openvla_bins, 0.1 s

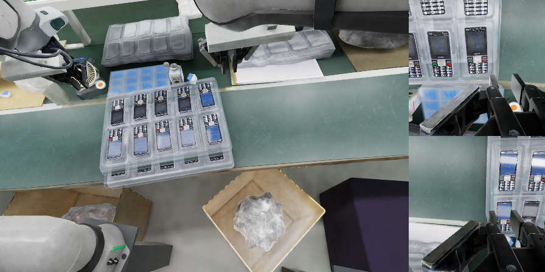R 60 -167 497, 7 40 91, -99 17 0, 24. L -383 -159 634, 9 40 91, -99 17 3, 24. Camera 705, -9 -47 -88

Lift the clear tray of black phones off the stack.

129 134 138 128 128 128 69 129 131 134 128 128 128 70
